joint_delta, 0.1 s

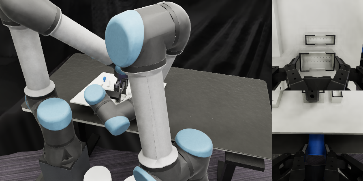R joints -124 -75 143 -176 -115 53, 208 115 32, 50 -1 -87, -1 -100 0, 31. L joints -218 -91 133 -123 -97 53, 334 121 73, -20 0 -98, -98 1 20, 64. Camera -619 -251 840, 78 24 -58, 30 -95 0

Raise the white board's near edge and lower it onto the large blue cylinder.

R486512495485504485469 L500500500500500500460
